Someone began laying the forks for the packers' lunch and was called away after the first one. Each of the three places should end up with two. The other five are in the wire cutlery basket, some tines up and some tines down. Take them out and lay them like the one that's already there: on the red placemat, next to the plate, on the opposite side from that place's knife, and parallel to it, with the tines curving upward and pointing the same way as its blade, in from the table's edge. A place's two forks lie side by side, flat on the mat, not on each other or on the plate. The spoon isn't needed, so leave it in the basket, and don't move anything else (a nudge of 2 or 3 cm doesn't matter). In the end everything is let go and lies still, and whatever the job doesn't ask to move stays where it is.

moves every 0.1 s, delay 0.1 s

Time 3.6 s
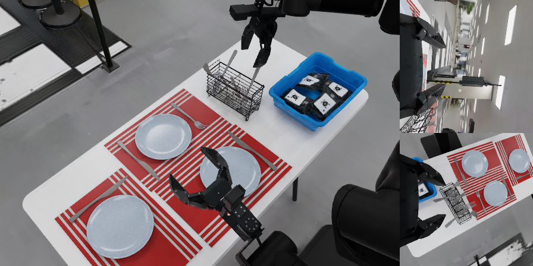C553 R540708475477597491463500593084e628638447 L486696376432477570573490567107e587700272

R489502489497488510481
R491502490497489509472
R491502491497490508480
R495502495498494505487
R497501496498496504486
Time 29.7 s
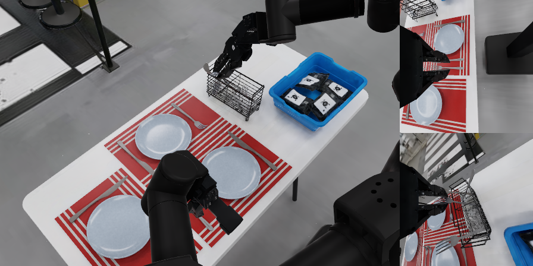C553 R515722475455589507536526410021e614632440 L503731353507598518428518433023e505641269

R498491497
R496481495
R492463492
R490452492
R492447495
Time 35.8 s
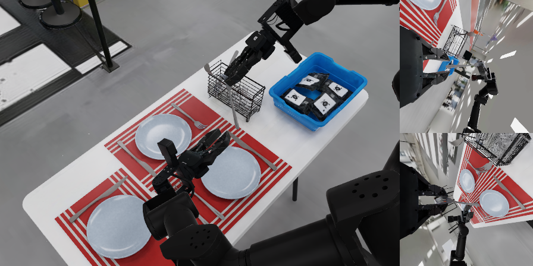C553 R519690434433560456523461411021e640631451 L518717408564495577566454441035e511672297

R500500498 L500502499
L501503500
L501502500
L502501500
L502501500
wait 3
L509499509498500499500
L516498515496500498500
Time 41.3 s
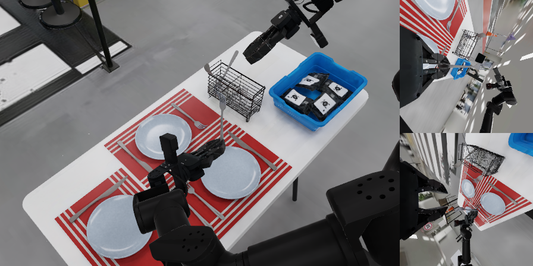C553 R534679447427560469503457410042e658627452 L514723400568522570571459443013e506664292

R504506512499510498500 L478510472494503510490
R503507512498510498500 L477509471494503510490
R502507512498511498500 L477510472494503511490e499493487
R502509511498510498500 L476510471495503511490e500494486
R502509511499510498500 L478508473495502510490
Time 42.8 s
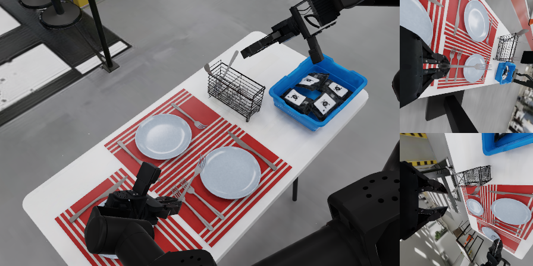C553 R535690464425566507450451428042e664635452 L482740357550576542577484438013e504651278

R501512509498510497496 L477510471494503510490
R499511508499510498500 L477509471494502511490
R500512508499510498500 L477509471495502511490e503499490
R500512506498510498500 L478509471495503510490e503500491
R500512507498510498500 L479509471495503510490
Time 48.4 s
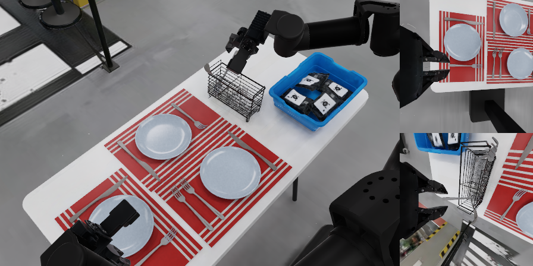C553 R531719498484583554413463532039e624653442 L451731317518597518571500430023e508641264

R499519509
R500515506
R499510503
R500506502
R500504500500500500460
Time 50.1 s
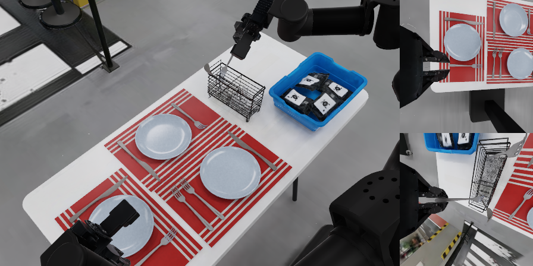C553 R535705505486583554413464533013e626646445 L451731317518597518571500430023e508641264

R498446502
R499466503
R498485502
R500498501
hold
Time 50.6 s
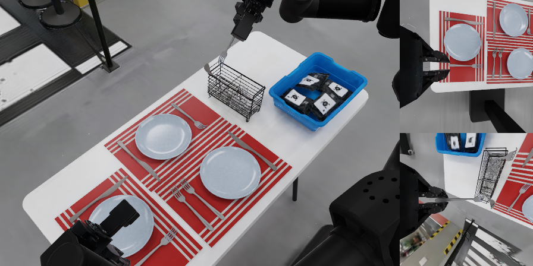C553 R534691505485583554413463533013e627640446 L451731317518597518571500430023e508642264

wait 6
R500494499497500502490 L505498507502500497500
R500489497495500503490 L509495514505499495500
R500483494494502505490 L513493523507499493500
R499482487492502506490 L516493526507499491500
R499486480491501507490 L518493529508499490506
R499491478490501507490 L519492530509499490506
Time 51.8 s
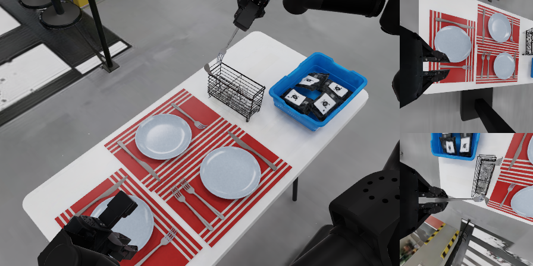C553 R534685500479587543417460539013e630639448 L458727328530590531573499432025e507643266

R499499475490501507490 L519491530508499490506
R500502474490502507490 L519492530508498489500
R500505474490502507490 L519492530509498489500
R500506474490502507490 L520493528508498490500
R500507474489501507490 L520492529508499490500
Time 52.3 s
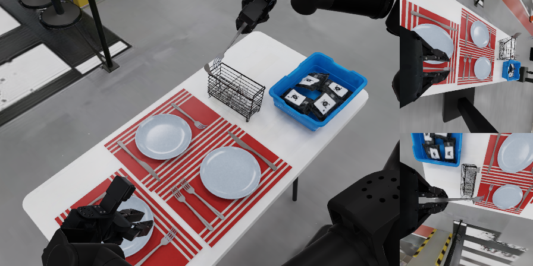C553 R533685486469591528424458549013e636642449 L467721343544577546575496434030e506646270

R500508475489501507490 L521491531509499489500
R500509477490502507490 L520492531509499489506
R500510475490502507490 L520493529508499489506
R500511475490501506490 L520492529508499489507
R500511476490501506490 L520492529508498489500
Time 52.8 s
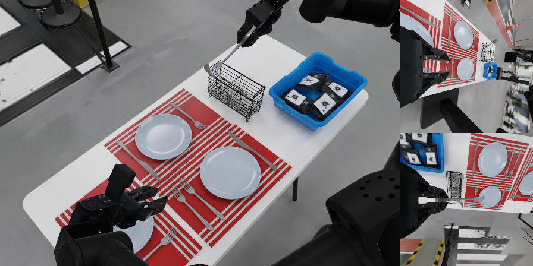C553 R533689473458590511430460559013e641649449 L476715359556558559576492435036e505650274

R500512477490502507490 L520492529508498489500e502515506
R501512477490502507490 L522492530509499489500e503517507
R501513476489502507490 L522492531509499489500
R500513476489502507490 L522493530509499489500
R501515477490502506490 L521491530509498489506
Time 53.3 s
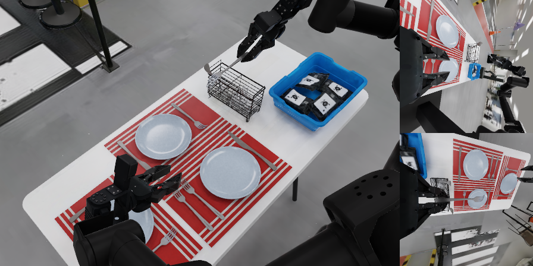C553 R532694461447585497437463568013e647657447 L485710374563536569576488436038e506656278

R501515478490502506490 L521492530508498489506
R501515478489501506490 L521491529508499489506
R502515478489502507490 L522491530509499489500
R501516478490502507490 L522491530509499489500
R502517478490502506490 L522492530509499489500
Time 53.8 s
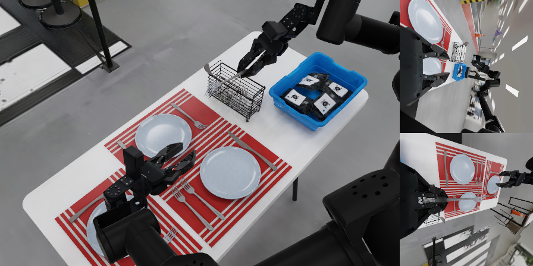C553 R532701450437576484443469576013e653667442 L494704389565512575576484437045e507663284

R501517478489502506490 L521491530509499489500
R501517478489501506490e511526482 L520492529509498489500
R501512487494501504490e507518487 L512496518505499494500
R501511488494501503490 L512497515504500495500
R500508487494501504490 L510494518505499494500
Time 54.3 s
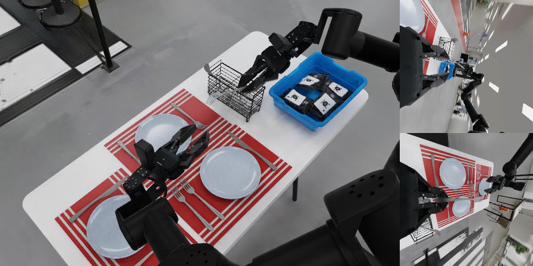C553 R532707441430567475447475581013e658677436 L501700400563493577575481437045e510670291

R500510489494501503490 L513496517505499494500
R501509491495501503490 L510497513503499495500e508513507
R500507493496501503490 L507497511503500496500
R501507493497501502490 L508496511503500496500
R500506494497501501490 L506498509502499496500
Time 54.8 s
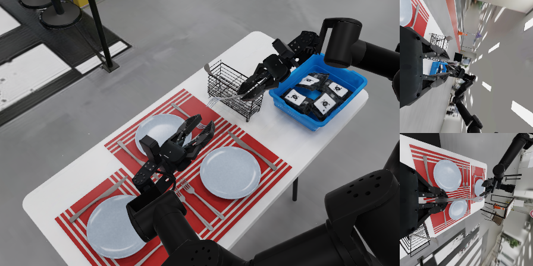C553 R532711437426561471450479584013e661681432 L506697407562483577574479436045e513675295

R500503496 L504499505
R500503496499500501490 L504499504502500498500
R500504496498500502490 L502499504502500498500
R500506494497500502490 L502500503502500497500
R500505496 L500501500
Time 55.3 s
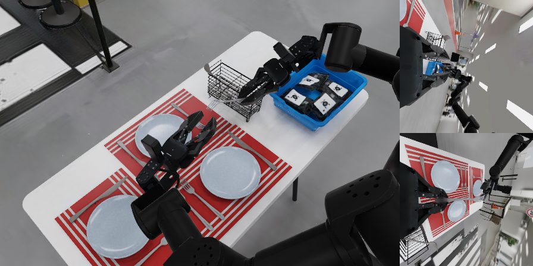C553 R532712435425558469450480584013e662682431 L506696409560479577574479436045e514677296

R501504497 L499502498
R500502499 L499501499
hold
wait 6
L508499509501501498500
L513498516502501497500
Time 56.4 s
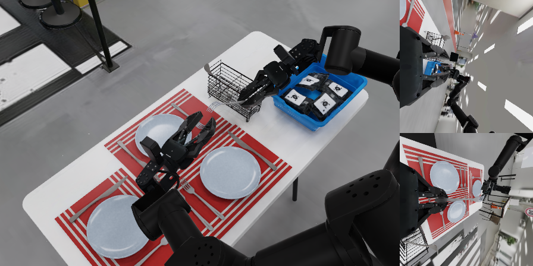C553 R532713434425557468450481585013e662683430 L506697409560476576573478436045e514678298

L513498514502501497500
L509498511
L507497510
L509496510
L508497508
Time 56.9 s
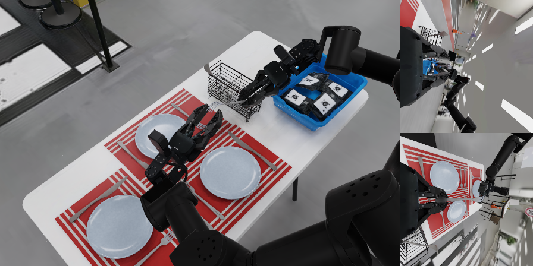C553 R532713434425557468450481585013e662683430 L511695415559473576572477435045e516679301

L506498506
L505498505
L505498506
L506498506
L505498504
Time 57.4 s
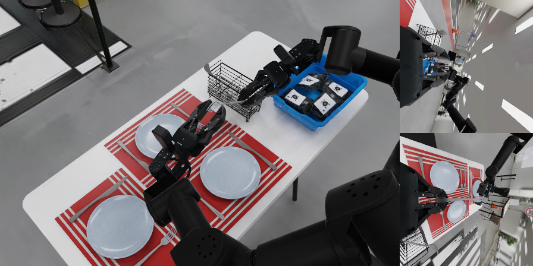C553 R532713434425557468450481585013e662683430 L513694418560473576572477435045e516679302

L503499503
L503499503
L502499502500500500460
L502500501500500501460
L501500501500500501464
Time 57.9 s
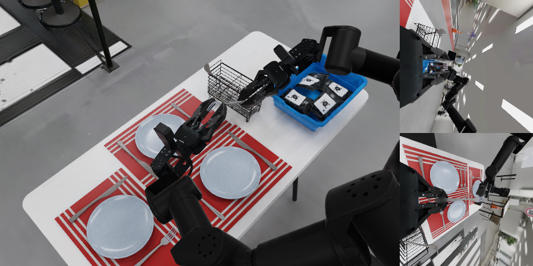C553 R532713434425557468450481585013e662683430 L514694419560473576572477435023e516679302

L501500500500500500477
L501500500500500500477
L501500500500500500477
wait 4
R500500499499500500523
R500500499499500500523
R500500500500500500520
R501501501500500500508
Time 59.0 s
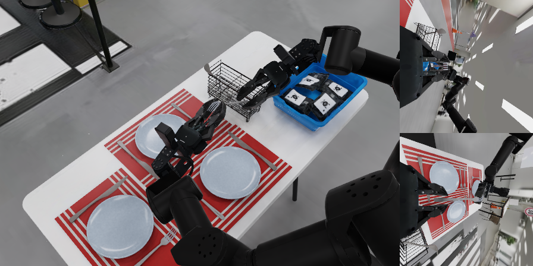C553 R531713434424557468450482585030e662683430 L515694419560473576572477435023e516680302

hold
hold
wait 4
R506495502
R512490505
R519485509
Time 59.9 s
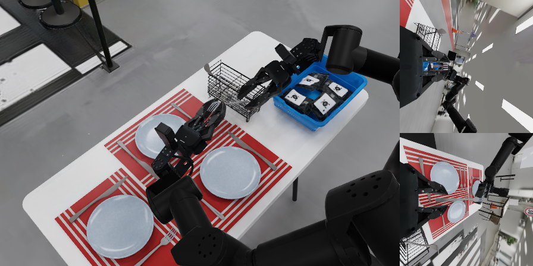C553 R534712435424557468450482585034e665682430 L515694419560473576572477435023e516679302

R523483510
R525481511 L497501494497501504490
R526481511 L495502488494501507490
R517488508501500499500 L491502481490501510490
R507495504502500497500 L493504478488502512490
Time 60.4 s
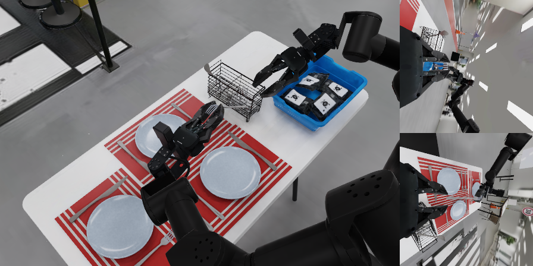C553 R545703440425558468450482585035e673678432 L513695415562485577574478436023e513674296

R502498501502499497500 L491505475488503513490
R501496502502498497500 L492505474488503513490
R501497503502498497500 L491507474487502514490
R499496504502499497500 L491507475487503514490
R499498504502499497500 L491507475487503514490
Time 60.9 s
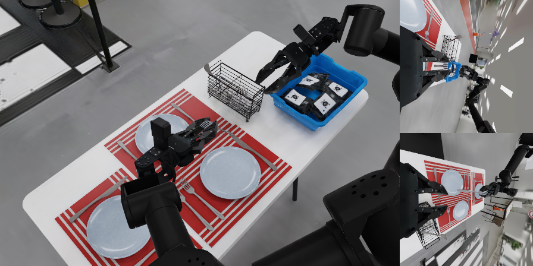C553 R546703441429563468447483583035e672675435 L508700402565519573576481437023e507661284

R499497504502499497500 L491507475487502514490
R499498504502499496500 L490508475487502514490
R498497504502499497500 L491509475487503514490
R497498504502498497500 L491509476487503514490
R498499504502498497500 L491509476487502514490
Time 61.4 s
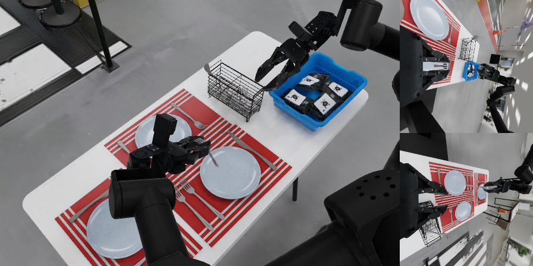C553 R546702442433567469445483582035e669673437 L504705390560549563577485438023e505651276

R497498504502499497500 L492510476487502514490
R497498503502499497500 L491510475487503514490
R497498503502499497505 L492510476487503513490
R497498503502499496505 L492511477488502514490
R497498503502498496500 L492512477488503514490
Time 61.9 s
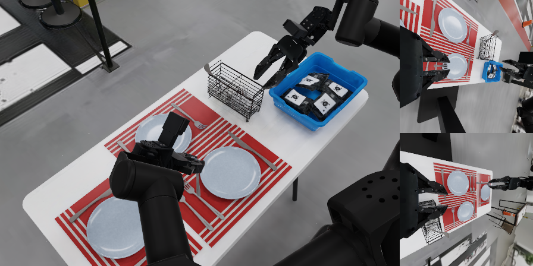C553 R546702444438573470442484580037e665670440 L499712377547576545578489438023e504645272

R496498503502498497500 L492513476487503513490
R496499504502499497500 L492513477487502513490
R496499503502499497500 L493513476487503514490
R496499502502498497500 L493513476487503514490
R497499503502498497500 L493514477487502513490e500506504
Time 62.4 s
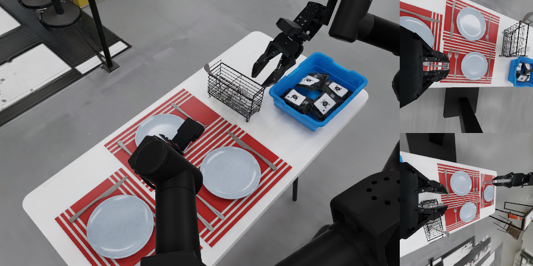C553 R545702446444578470439486578039e660667442 L493720363524595521577495437023e504643272

R497499503502499497500 L494515478487503513490e499508506
R496499503502499497500 L497517479487503512490
R496500502502498497500 L497518478486503513490
R496500503502499497500 L495517479487503513490
R496500503502499497500 L496518480487503513490
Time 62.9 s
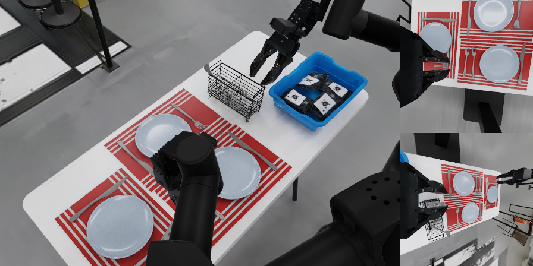C553 R544702448450582472437487576039e656664444 L488728351499600496576498435023e503646276

R497499503501498497500 L495518479487503513490
R497500503502498497500 L497520480486503512490
R496500503502499497500 L496521480486503513490
R496500502502499496505 L495522481487503512490
R496500503502499496505 L495523480488502511490
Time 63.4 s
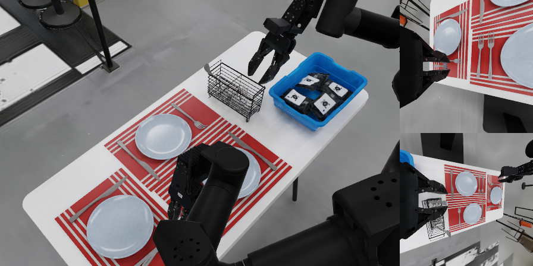C553 R543703450455585473434489575039e652662445 L484736341477594475573500432023e502649284

R496500503502498497500 L495523483490502510490
R497500503502498497500 L497523486491502508490
R497500503502499497500 L497522489493501506490
R496500502502499497500 L499522492495501504490
R497501502502498497500 L500522496
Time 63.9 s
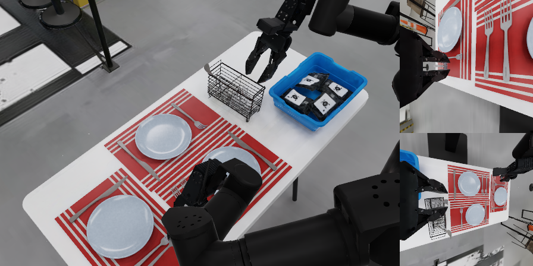C553 R542704451461589475432491573043e647659446 L482748334462584462571500430023e502655294

R497501502502498497500 L501522499e503510508
R497502503502499496500 L501519499e503509506
R496501502502499496500 L501515501
R496501502502498497500 L501511499
R497501502502498497500 L501508501
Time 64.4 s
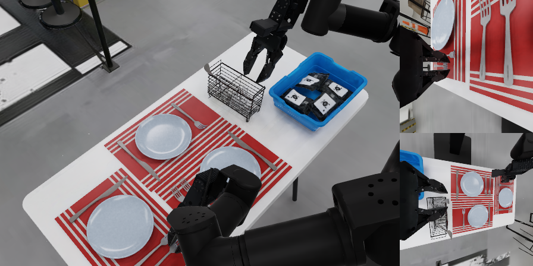C553 R541705453467591476430493571043e642657446 L482756334462584461571500430023e504659297

R498502502502499497500 L500505501
R497502502502499497500 L501504501
R498503502502498497500 L501502501500500500514
R498502502502498497500 L501501501500500500511
R498502501502499496500 L500501501500500500509
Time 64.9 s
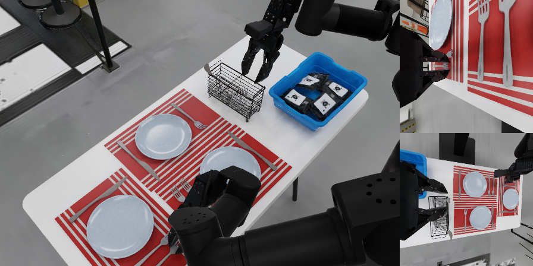C553 R540706454473594478428496569043e638655446 L482758334462584461571500430030e504661297

R497503501502499496500
R497503501502498497500e492489502
R499503501502498497500e494488502 Le502503496
R500501503503499497500 L502494501e500500496
R499502502502499497500 L503489500
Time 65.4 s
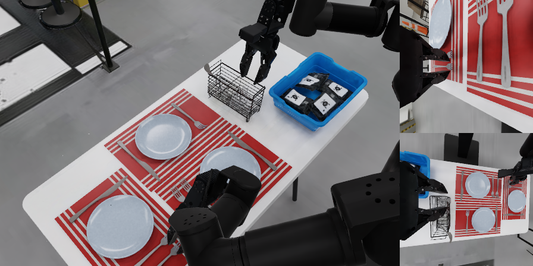C553 R540708454479596480426498568043e635652446 L482758334462584461571500430033e504661298

R498502500501499497500 L503477505
R499502500 L505467507
R499501500501499499500 L503472507
Re498492502 L502473506
Re498491502 L504473505
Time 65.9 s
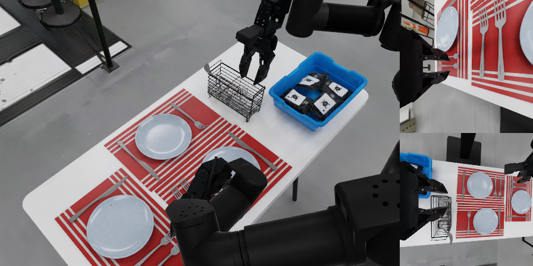C553 R540709454483597481426500567043e633650446 L485746336462584461571500430033e502654299

R500499503 L502474507
R500500502501500499500 L502479505e494476510
L501486504e495479511
L500486506
L501489504
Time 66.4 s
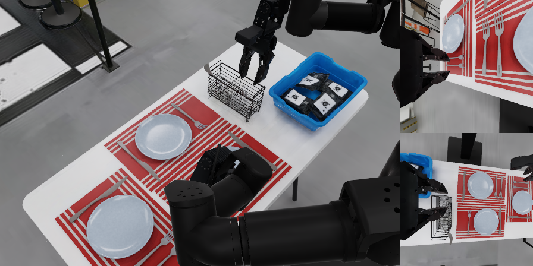C553 R540709455484597482425500567043e632649446 L486736338462584461572500430033e500645302

L502490504
L502491503e498486507
L502492503e498485508
Re500494502 L501490505
Re500493502 L501491504
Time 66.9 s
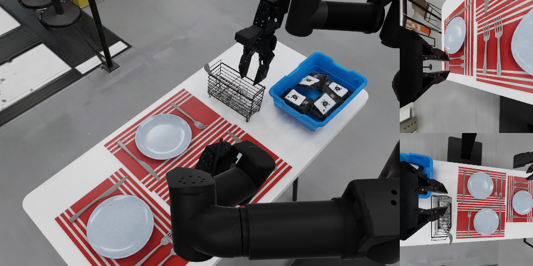C553 R539710454484597481425500566043e632648447 L487732339462584461571500430033e499640305

R501500502 L501494502
L501498502
hold
hold
hold
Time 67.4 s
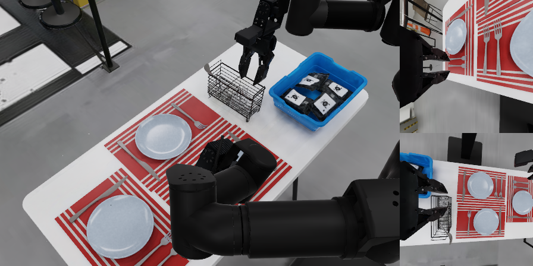C553 R540710455484597482425500567043e632647447 L488730339462584461571500430033e499639305

hold
hold
R497510498
R494520495499501501500
R495527492
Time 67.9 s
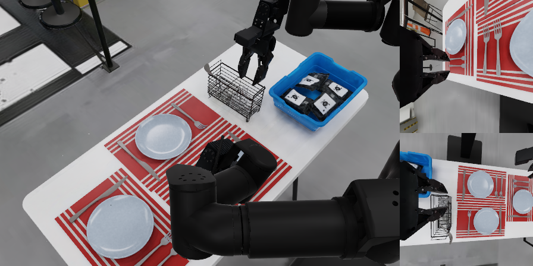C553 R539711455483597483426499567043e632647447 L488730340462584461571500430033e499639305

R497528492
R497521494
R498516495
R499510497
R500507498
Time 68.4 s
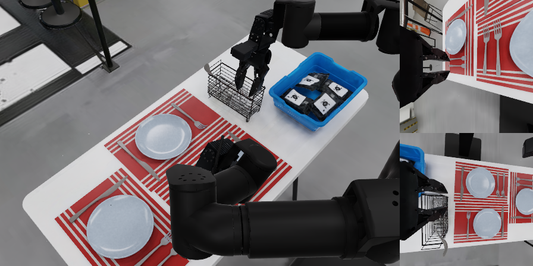C553 R537722453483597482426500568043e630652445 L488730340462584461571500430033e499639305

R500503498500499500460
R499502498500499500460
R500501499500500500467
R500501499500500500478
R500501499500500500478
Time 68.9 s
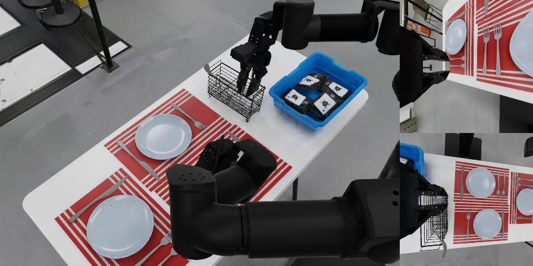C553 R537722452483597482426500567023e630652445 L488730340462584461571500430033e499639305

R500501499500500500478
R497491496
R495481493
R490464490
R488454490
R490449494
R495448499
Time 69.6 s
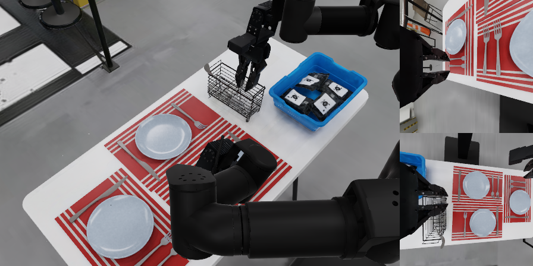C553 R535709448484597481426501567023e628647445 L488730340462584461571500430033e499639305

R498449502
R498449502
R498468502
R498486502
R500498500
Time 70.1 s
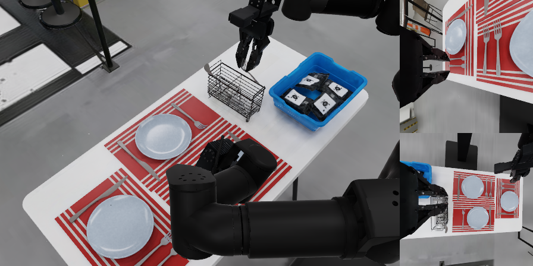C553 R534690449483597482426499567023e626637446 L488730340462584461571500430033e499639305

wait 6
R500491500502497500490
R500484500504494500490
R498474501506491502490
R499470502507489502490
R499465503509488502490e504469502
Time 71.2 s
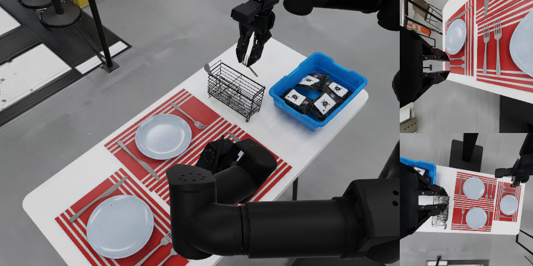C553 R534681448484598486418495558023e626632447 L488730340462584461571500430033e499639305

R498464503510488502490e504466501
R497462505510488503490
R496463504509488502490
R493464505509488502490
R489464504509488503490e496472494
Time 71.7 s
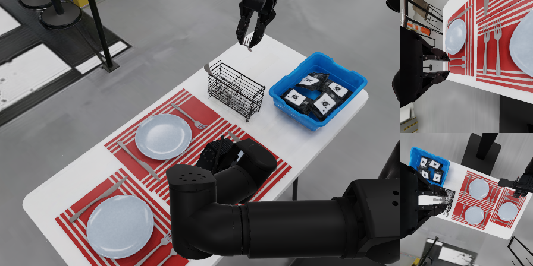C553 R532663449482598498408484536023e627620446 L488730340462584461571500430033e499639305

R482485506509488503490e493480493
R477503510510488502490
R480523507509488501490
R484530505509488501490
R488536504508488501490
